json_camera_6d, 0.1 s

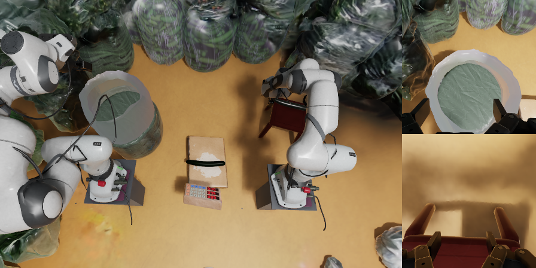R 507 -237 1627, 1 40 91, 24 -89 39, 67. L -528 -283 962, 1 -8 100, 100 1 -1, 88. Camera 1665, 2 -43 -90
{"right": {"position": [0.507, -0.237, 1.627], "rotation": [-0.971, -0.212, 0.107, 0.237, -0.890, 0.390], "gripper": 0.067}, "left": {"position": [-0.528, -0.283, 0.962], "rotation": [0.014, -0.997, -0.076, 1.000, 0.015, -0.012], "gripper": 0.088}}

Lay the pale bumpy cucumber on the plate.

{"right": {"position": [0.604, -0.256, 1.606], "rotation": [-0.962, -0.252, 0.103, 0.272, -0.869, 0.414], "gripper": 0.067}, "left": {"position": [-0.528, -0.283, 0.962], "rotation": [0.014, -0.997, -0.076, 1.000, 0.015, -0.012], "gripper": 0.088}}
